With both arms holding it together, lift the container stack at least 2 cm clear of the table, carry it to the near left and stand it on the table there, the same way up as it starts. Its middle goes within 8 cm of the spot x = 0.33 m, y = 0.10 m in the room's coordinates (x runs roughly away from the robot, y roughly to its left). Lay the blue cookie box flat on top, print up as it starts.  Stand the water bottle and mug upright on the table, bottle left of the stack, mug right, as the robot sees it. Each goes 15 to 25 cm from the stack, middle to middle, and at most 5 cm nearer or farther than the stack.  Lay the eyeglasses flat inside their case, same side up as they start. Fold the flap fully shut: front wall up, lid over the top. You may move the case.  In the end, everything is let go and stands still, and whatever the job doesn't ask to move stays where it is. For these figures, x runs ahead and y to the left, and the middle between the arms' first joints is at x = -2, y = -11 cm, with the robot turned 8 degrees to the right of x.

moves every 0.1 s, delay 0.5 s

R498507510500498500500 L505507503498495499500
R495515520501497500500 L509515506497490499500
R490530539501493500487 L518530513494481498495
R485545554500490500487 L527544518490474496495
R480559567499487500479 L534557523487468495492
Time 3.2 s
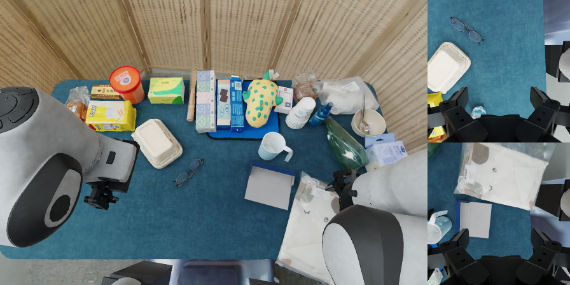C568 R566635264499600498484498401085e549551148 L444637283500600498485498401085e425551168

R478566574498486500490 L536565526485465495500
R478568579498485501482 L536566529484463495493
R478567582498485501490 L536565531484463495500
R479564581499486501482 L537563532484463494493
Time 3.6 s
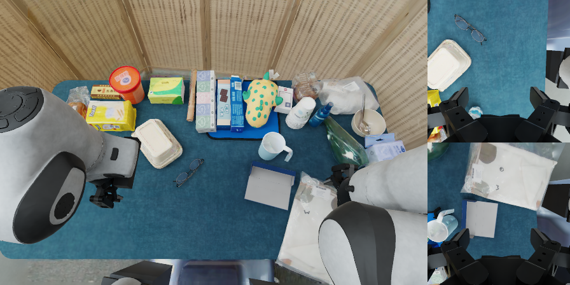C568 R565638272500600504488504401072e550549155 L447640285502600497499497400080e426549173

R480562579499486501491 L537563532484462494500
R482552567499488501488 L534565529486466495494
R485544556499490500495 L530568526487470496500
R490529537499493500500 L524567520490478497500
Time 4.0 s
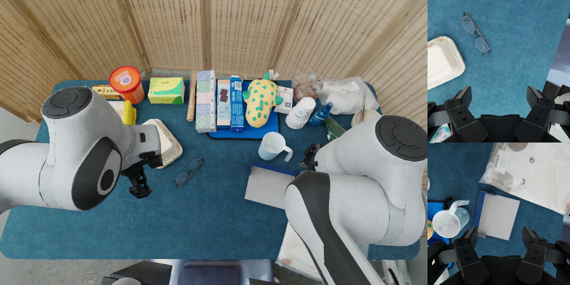C568 R560655291500600506501506400053e553544179 L457657290510599487533485407073e430544192

R494516522499495500500 L518564515492484497500
R497508511499496500500 L513557510495490498500
R498503506500497500500 L510550507496494498500
R498503503 L508533505498496498500
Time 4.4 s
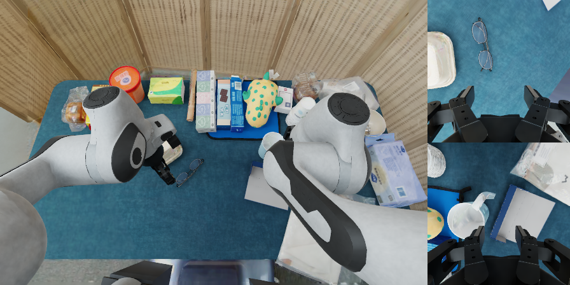C568 R555672312499600506512506401040e554546205 L466677298521596480564471428066e434545217

R498504502 L508520505498498498500
R498504502 L507509505
R498504502 L506504504
R499504502 L506503503
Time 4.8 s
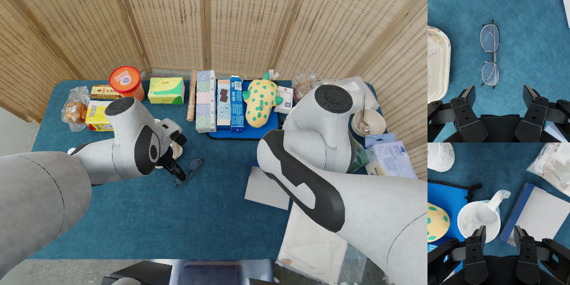C568 R554674316499600506514506401040e554548212 L469692300524595478570468437066e437548231

R499503502 L505504501
R500502502 L505505500
L503505500
L502504501
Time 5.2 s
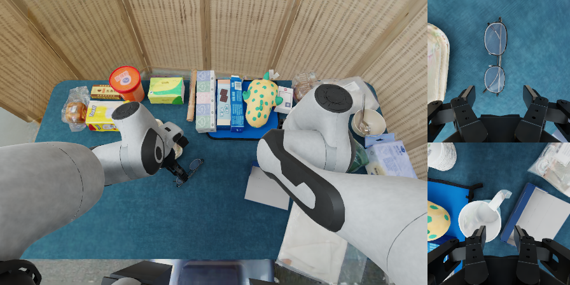C568 R554674316499600506515506401040e554548212 L469695301524594478571467437066e438550236

L500503501
hold
hold
hold
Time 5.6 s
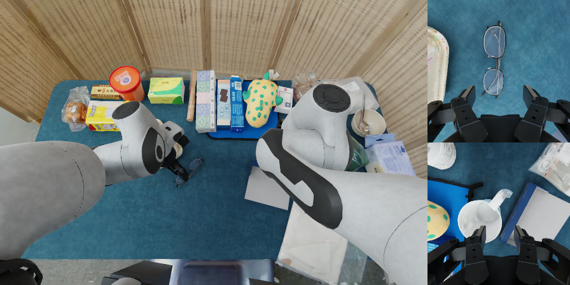C568 R554675316499600506516506401040e554549213 L470695301525594477571466438066e438550236

L499498500
L499498500
hold
hold
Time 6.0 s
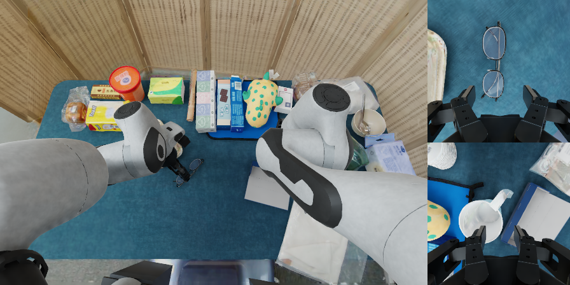C568 R554675316499600506516506401040e554549213 L471696301526594477570465438066e438551237

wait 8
L500505499500502500500
L500511498500505500500
L500511498500504500500
L500516498500503501500
L499520499
L499521500
L499522500
L499521501
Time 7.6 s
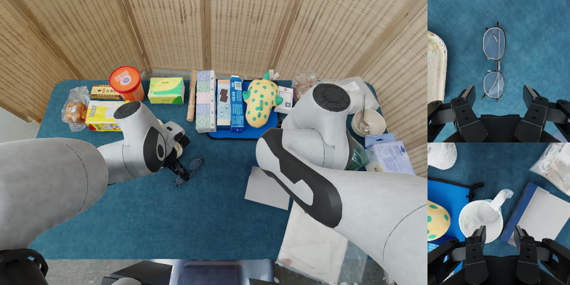C568 R554675316499600506516506401040e554549213 L471697301526594476568465436066e438551238

L500520501
L500519502500501500490
L500518503500500500490
L501516503500500500491
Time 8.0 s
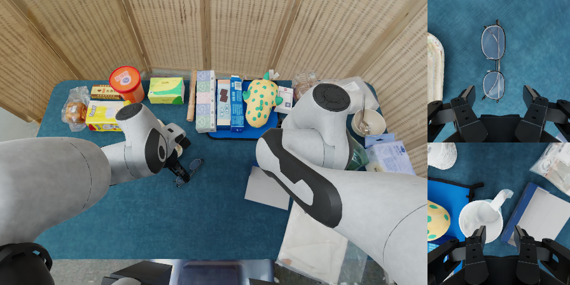C568 R554675316499600506516506401040e554549213 L471699301525594476568465435066e438552239

L501513504
L501511504
L502510505
L501509505
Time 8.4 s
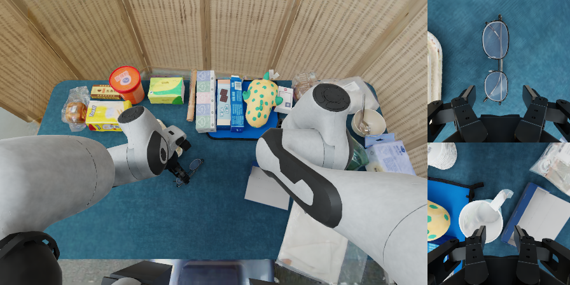C568 R554675316499600506516506401040e554549213 L470702300525594476567465435056e439553242

L501509505
L501509504
L501507502
L501504501
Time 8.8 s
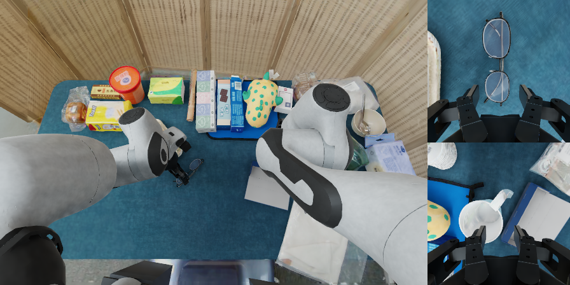C568 R554675316499600506516506401040e554549213 L470703300525594475567465435056e439554243

hold
hold
hold
hold
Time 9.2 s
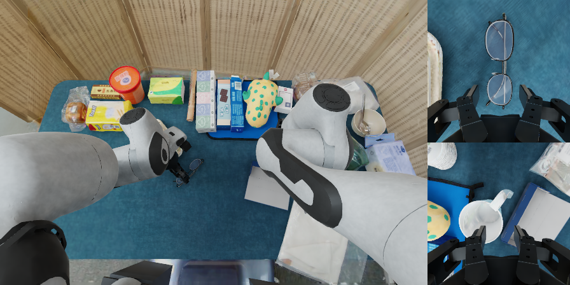C568 R554675316499600506516506401040e554549213 L470705301525594476568465435056e439555244

R500510500 L500498500501500500481
R500520501 L500498500501500500481
R500532501 L500498500501500500464
R500542502 L500498498500500500479
R500544505 L500499498500500500463
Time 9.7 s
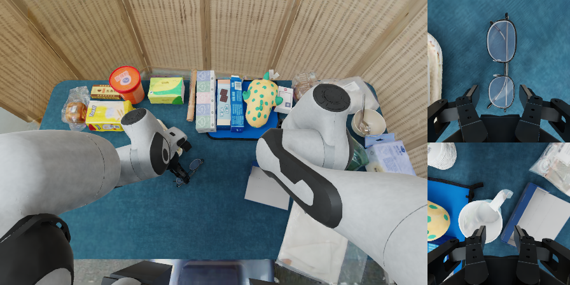C568 R554675316499600506516506401040e554549213 L471706301525594476568465435055e439555245

R500544507 L500499498500500500464
R500537508 L500499498500500500464
R500531508 L499499498
R500522508499500500460 L499499498
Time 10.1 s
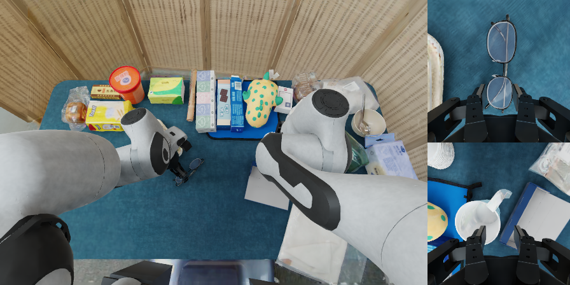C568 R554680315499600507516507401040e554550216 L471705301525594476568466435036e439555245

R500515509499500500460 L498499498
R500511509499500500463 L498499498
R500509509499500499478 L498499498
R500509509499500499494 L498499498
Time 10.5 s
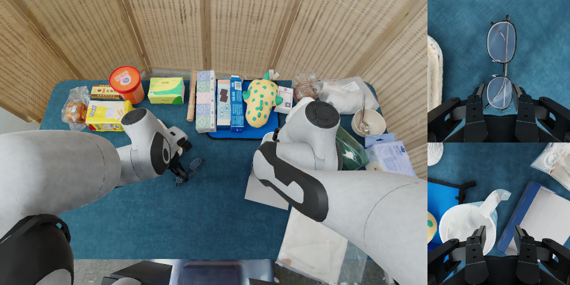C568 R554688314499600507515507401039e555552220 L471705301525594476568466435036e439555245

R500509508499500500495 L498499498
R500509508499500500495 L498499498
R500509508499500499495 L498499498
R500509505 L498499498
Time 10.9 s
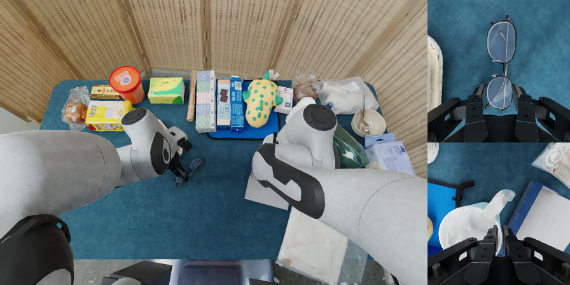C568 R554689314499600507515507401005e555552221 L471705301525594476568466435036e439555245

R500509502 L499499499
R500500500500500500495 L500500500
L500500500
R500499499
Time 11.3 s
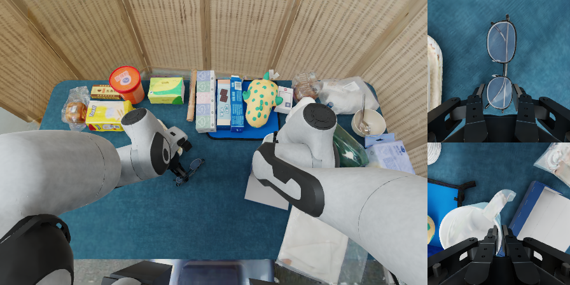C568 R554689316499600507515507401005e555553222 L471705301525594476568465435036e439555245

hold
R500485499 L500487501
R500471499 L500475501
R491450492500504500495 L493456501
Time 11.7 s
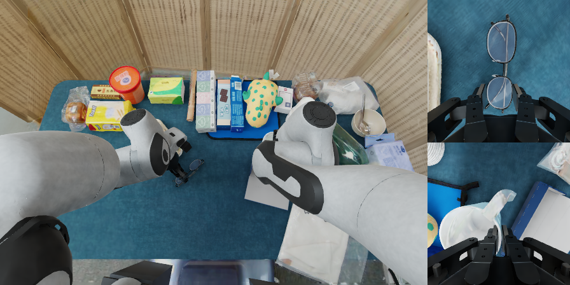C568 R554689317499600508515508401005e555553222 L471705301525594476567466435036e439554243

R481431483500507500495 L486440499
R458438463500516500495 L464437498
R437453445501522500495 L443440497
R423474429501526499495 L438454495499500503490
R419490419500528499495 L441467495499501503490
R423496418500529499495 L462483494498502503490
R428496422501529498495 L480494495498503503490
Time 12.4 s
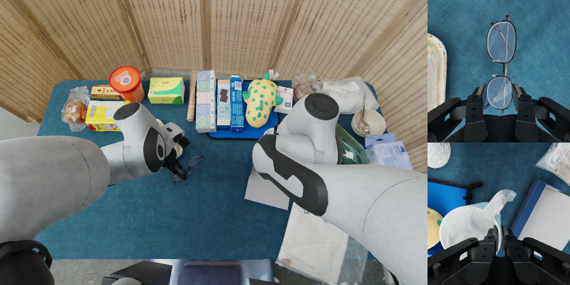C568 R548677316499600507506507400005e553550215 L467691302528593477567464435036e436550234

R432495427503530498495 L492500496498503504490
R434494430503530498495 L496501497498503504490
R440498435504528498495 L496501498498503504490
R447502441504526498495 L496500499498503504490
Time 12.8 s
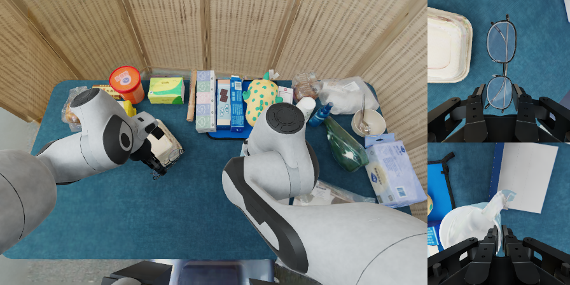C568 R521676298500600505478505403005e548546203 L452680302529593479568464436036e432546224

R469513458503518498495 L498500500498502503490
R488523474503511498495
R503525488503506499495 L501499503
R508526495502503499495 L501499503
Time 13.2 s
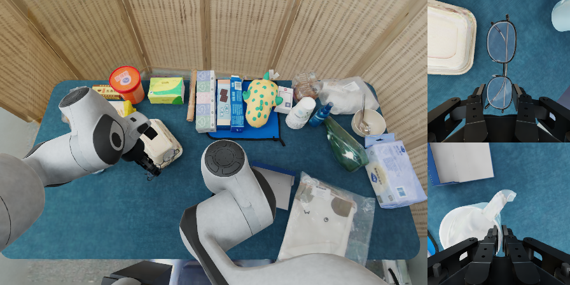C568 R497677279502600504450504413005e544545197 L451680301527594478567465435036e432545223

R508521497 L501499503
R507516499 L500500502
R507511499 L500501502
R507509500 L500502501
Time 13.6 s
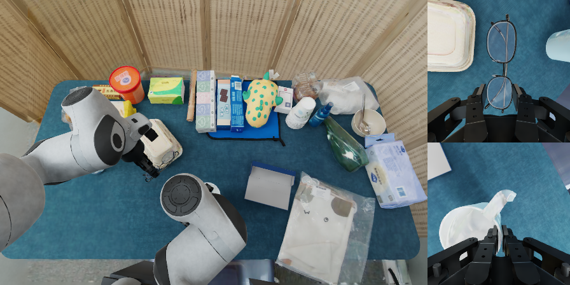C568 R489682271504600506441507420005e542545197 L450680300525594476567465434036e432545223

R507506500 L500502501
R507503500 L500503501
R507501500 L500503501
R507500500 L500503501
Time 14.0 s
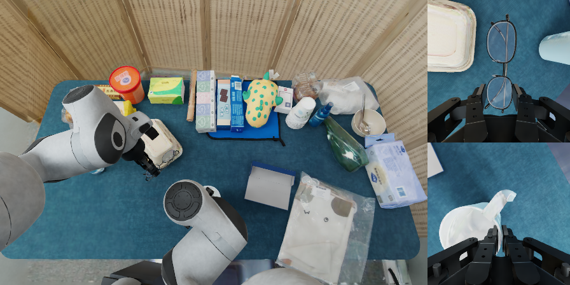C568 R489688271504600505441507420005e541546202 L451680301525594476567465435036e432545223

R507500500 L500502501
R507500500
R506500499
R505500498
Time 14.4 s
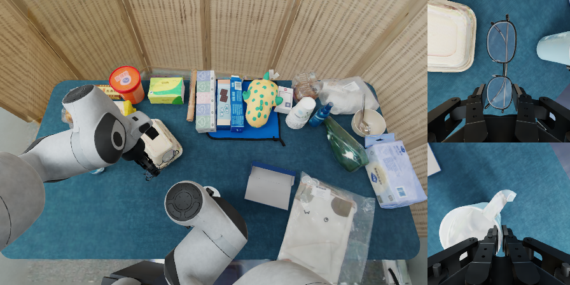C568 R490689271504600505441507420005e541546203 L451680301525594476567465435036e432546223

R503499497
R501498497
R500497498
R500497499
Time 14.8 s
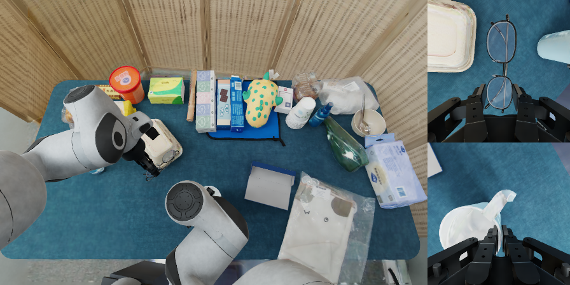C568 R491689272504600506440507420005e541546203 L451680301525594476567465435036e432546224

R500497499
R501497500
R502497500
R502497500
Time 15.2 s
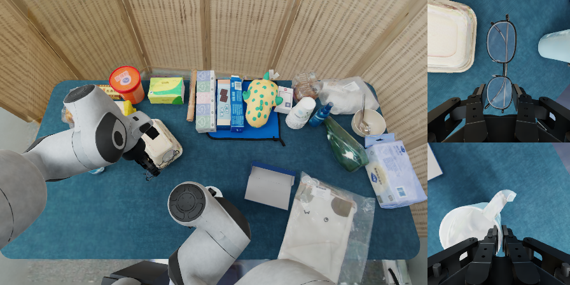C568 R491689271505600506440507421005e541546203 L451680301525594476567465435036e432546224

R502497500
R501497499
R501498499
hold
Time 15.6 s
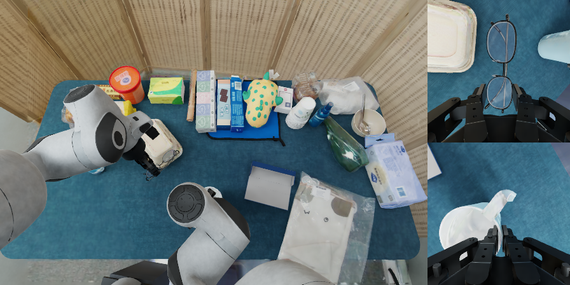C568 R491689271504600506440508421005e541546203 L451680301525594476567465435036e432546224

hold
hold
hold
hold
R500501500499500500531
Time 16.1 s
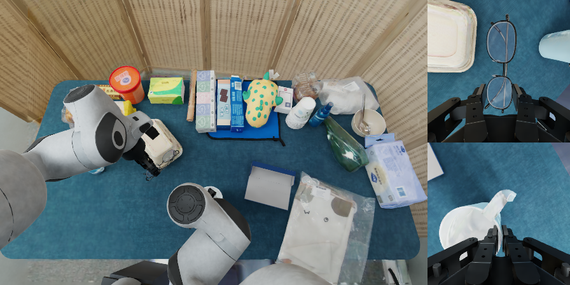C568 R491688271505600507440508421005e541546202 L451680301525594476567465435036e432546224

R500501500499500500531
R500501500499500500530
R500501500499500500517
R500501500499500500505
hold
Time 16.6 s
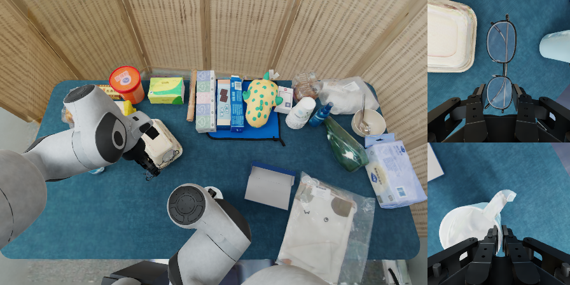C568 R491688271505600507440508421006e541546202 L451680301525594476567465435036e432546224

hold
hold
hold
hold
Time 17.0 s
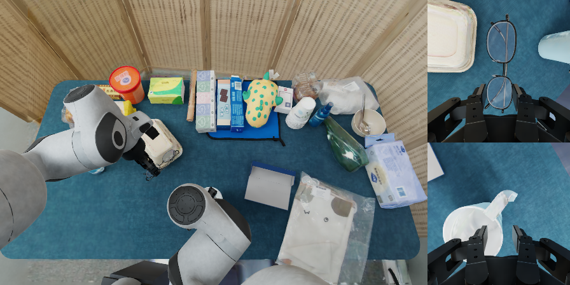C568 R491689271505600507440508421036e541546202 L451680301525594476567465435036e432546224

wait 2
R498486501
R499473501
R507450502501496502500
R517432502502493503500
R546444501504484509500
R573464501506476514500
R595488498507471519500 L510493499
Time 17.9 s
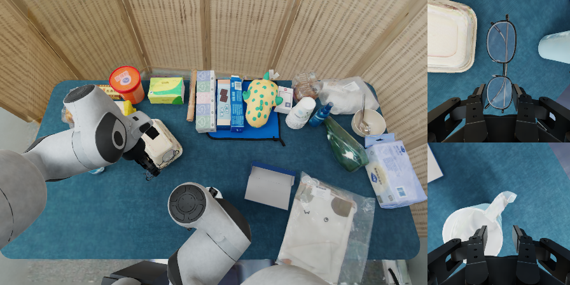C568 R491688271504600505439506421036e542546199 L451680301525594476567465435036e432546224

R607505495506468521500e547500464 L521487499
R610513495507470524494e548502478 L542481498502508501490
R610515496508472527494e547502491 L561476496504515501490
R610515498510479531483e544503503 L571479494506524502490
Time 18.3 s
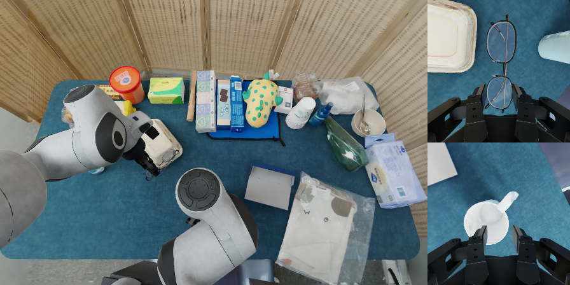C568 R498672274496600505448502414036e546544187 L451680301525594476567465435036e432546224

R612516498510485533489e538503518 L572484492508530503490
R613517498510490536477e530503537 L566491491509534504490
R615519500509495536488e518505566 L560496493510536504490
R605527505507498531482e503509595 L557498495510537504490
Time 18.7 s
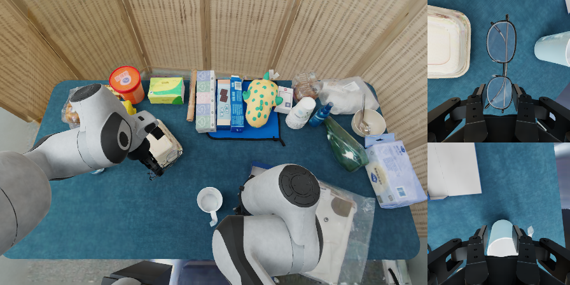C568 R525673273477597504471497404030e556543178 L458678301523594476562467429036e434545222

R597538510505499523494e489516622 L556499497510538504490
R572550510501499511493 L559501499510538504490
R543560507496497501500 L562503500510538504490
R517561505493495496500 L571512501508535504490
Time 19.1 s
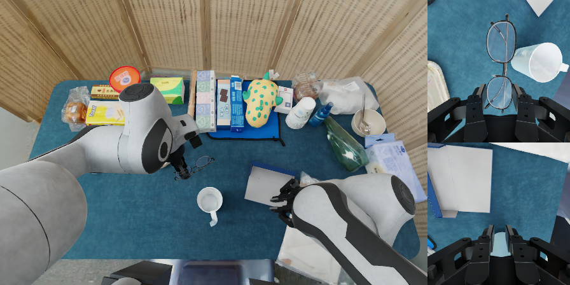C568 R553674271443582509484499401006e564544185 L483674297513597479533476409036e438545219

R502555502493494496500 L579519502507532503490
R501539501494496497499 L585531504504522502490
R503525499495497497499 L588541507501513501490
R506515498497498497499 L583548509499505501490
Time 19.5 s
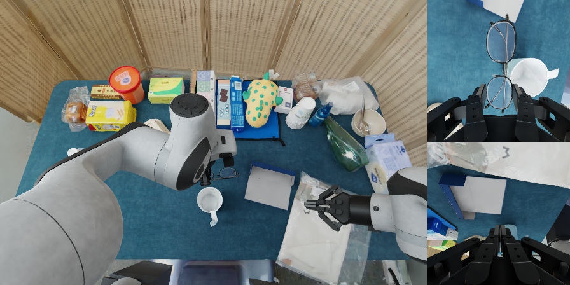C568 R574682273430569518480505402001e565547203 L501672294503599489497489401036e443546220

R506509499498499498499 L579552511
R505508498 L559552512
R504508498498499498499 L540549512
R504508497497499498499 L521535513
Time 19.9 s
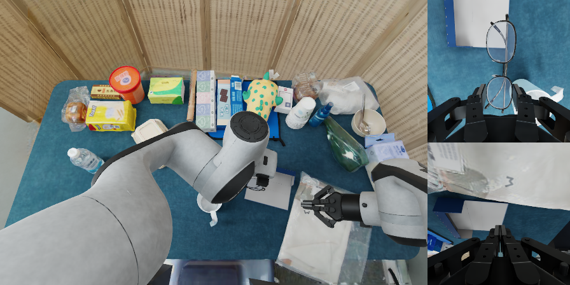C568 R573692273430571513484501401001e562551218 L524678291499600495473495404036e451550228

R504508498498499498499 L509520512
R504507498 L504507511
R503505499 L504500510
R502502499 L504499508
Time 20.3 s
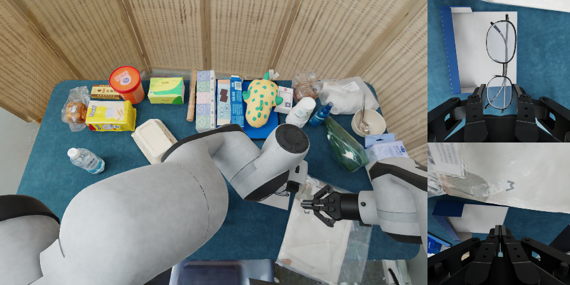C568 R573692274430571512484502401001e562552219 L540690290499600493471493405036e460558239

L503500507
R500498500 L502501505
R499497500 L501502502
R499498500 L501503501
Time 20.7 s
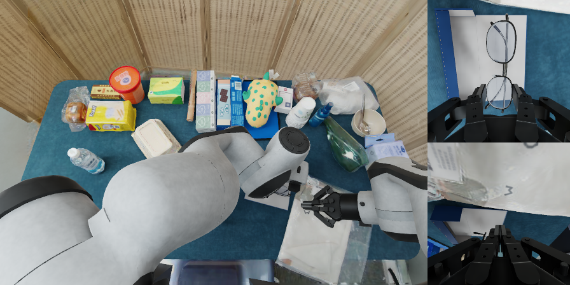C568 R574694273431572510485500401001e561553221 L541695292499600492471492404036e463562244

R499498500 L500503500
R498498500 L500502499
R498498500
R498498500
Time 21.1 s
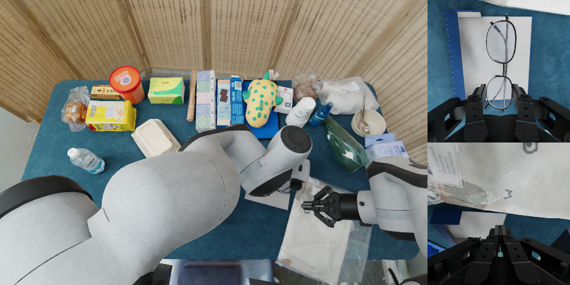C568 R575694273432572510485500401001e561553222 L542694294499600494473494404036e463562244

R498498500
R498498500
R498498500
R498498500
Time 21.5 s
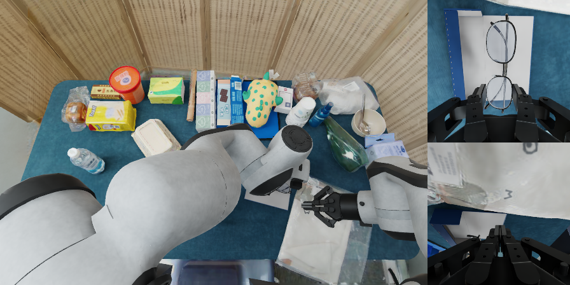C568 R575694273432572510485500401001e561553222 L542695294498600493473493404036e464563245

R499498500
R499498500
R499498500
R499498500
R499498500
R499498500
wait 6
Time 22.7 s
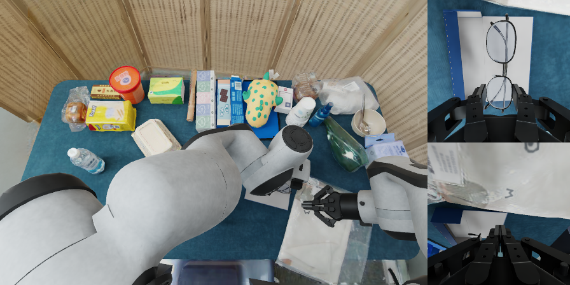C568 R575694273432572510485500401001e561553222 L542695294498600493473493404036e464563245

hold
hold
L500507499500499500490
L501513498500498500490
